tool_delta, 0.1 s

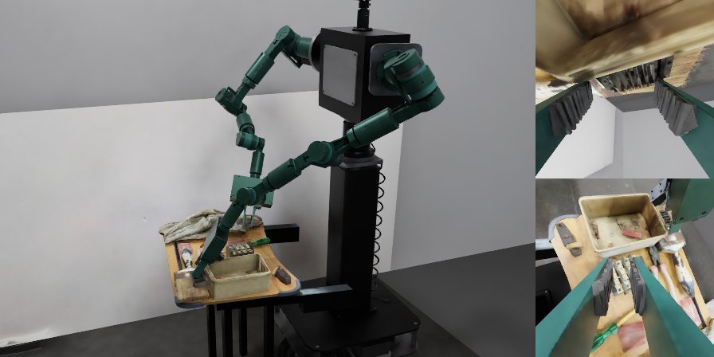R -71 811 1754, -15 81 -57, -99 -17 1, 19. L -229 893 1592, -52 85 -1, 0 -1 -100, 66. Camera 966, 0 34 94, 100 0 0

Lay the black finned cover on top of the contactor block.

R457515457502493506499 L499505500500500500499
